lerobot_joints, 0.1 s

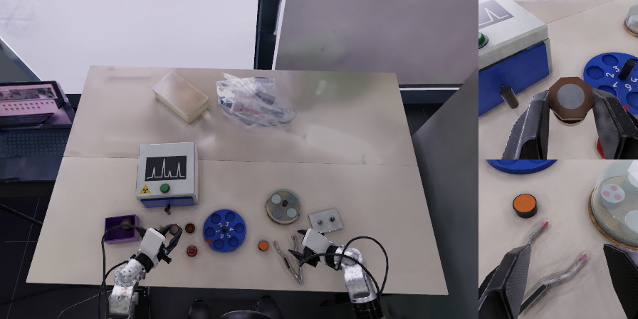R joints -4 -52 -1 -20 23 33 57, 266 -151 54, 40 70 -60, 88 -47 4, 57. L joints 10 47 26 -35 -43 42 -31, 281 194 105, 78 -50 -38, -54 -84 1, 30. Camera 78 15 985, 43 0 -90, 2 -100 0
{"right_j1.pos": -4.4, "right_j2.pos": -52.3, "right_j3.pos": -0.5, "right_j4.pos": -19.7, "right_j5.pos": 23.4, "right_j6.pos": 33.1, "right_j7.pos": 56.9, "right_grip.pos": 70, "left_j1.pos": 10.0, "left_j2.pos": 47.2, "left_j3.pos": 26.3, "left_j4.pos": -34.7, "left_j5.pos": -43.0, "left_j6.pos": 41.6, "left_j7.pos": -31.5, "left_grip.pos": 37}

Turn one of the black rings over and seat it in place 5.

{"right_j1.pos": -9.4, "right_j2.pos": -53.9, "right_j3.pos": 3.5, "right_j4.pos": -19.6, "right_j5.pos": 22.4, "right_j6.pos": 34.4, "right_j7.pos": 59.0, "right_grip.pos": 69, "left_j1.pos": 11.5, "left_j2.pos": 48.3, "left_j3.pos": 31.5, "left_j4.pos": -29.2, "left_j5.pos": -43.0, "left_j6.pos": 39.9, "left_j7.pos": -34.9, "left_grip.pos": 0}
